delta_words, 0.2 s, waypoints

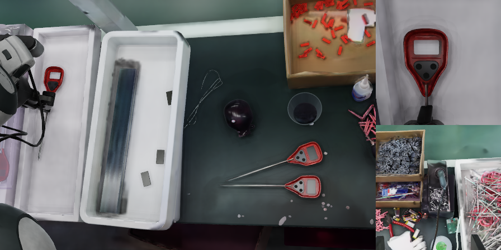R 423 582 77, 2 87 49, 100 2 -6, 89. L -537 879 250, 0 100 0, 99 0 -15, 2. Camera 985, -25 95 21, 97 25 0

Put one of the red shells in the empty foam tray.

L right 0 tipaway 0 close 2
